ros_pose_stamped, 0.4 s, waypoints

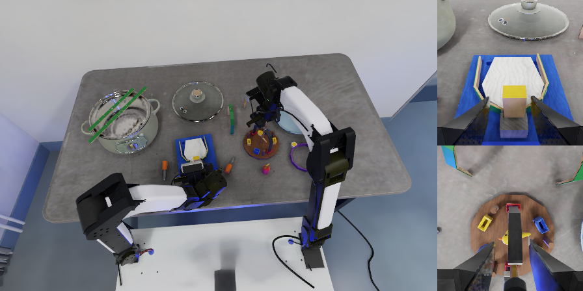R 407 -184 126, 18 10 -98, 49 -87 0, 30. L 285 71 82, 90 12 -42, 13 -99 -1, 39. Camera -118 -3 891, 50 -2 -87, -7 -100 -2
right_pose: {position: {x: 0.4070, y: -0.1842, z: 0.1264}, orientation: {x: -0.963, y: -0.250, z: -0.098, w: 0.026}}
right_gripper: {position: 0.0303}
left_pose: {position: {x: 0.2850, y: 0.0709, z: 0.0819}, orientation: {x: -0.842, y: -0.055, z: -0.536, w: 0.039}}
left_gripper: {position: 0.0390}

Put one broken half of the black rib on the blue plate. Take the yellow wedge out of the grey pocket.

right_pose: {position: {x: 0.4134, y: -0.1845, z: 0.1123}, orientation: {x: -0.960, y: -0.259, z: -0.100, w: 0.023}}
right_gripper: {position: 0.0000}
left_pose: {position: {x: 0.2991, y: 0.0701, z: 0.0761}, orientation: {x: -0.841, y: -0.052, z: -0.537, w: 0.035}}
left_gripper: {position: 0.0000}
